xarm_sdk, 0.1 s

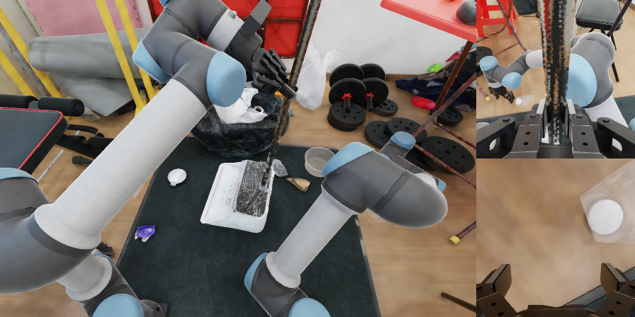R 561 -666 49, 0 0 -100, -80 60 0, 85. L 392 -163 657, -23 -79 -57, -96 27 1, 17. Camera -55 -60 953, 64 1 -77, 2 -100 1
right.set_servo_cartesian([560.8, -665.6, 49.2, 179.9, -0.2, -126.5])
right.set_gripper_position(849)
left.set_servo_cartesian([391.9, -163.2, 657.4, 179.5, -55.1, -105.3])
left.set_gripper_position(171)

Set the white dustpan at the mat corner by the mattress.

right.set_servo_cartesian([560.9, -665.7, 49.4, 179.9, -0.3, -126.6])
left.set_servo_cartesian([313.2, -101.4, 749.7, 179.8, -55.2, -100.5])
left.set_gripper_position(0)
